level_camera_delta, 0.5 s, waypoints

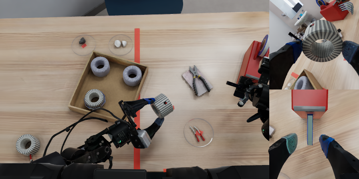R 333 765 323, 18 86 49, 93 1 -36, 35. L 42 729 247, 83 0 56, 39 71 -58, 62. Camera 865, -3 92 39, 100 3 0

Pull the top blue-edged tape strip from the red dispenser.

R502502500499501500499 L501500501500500500484
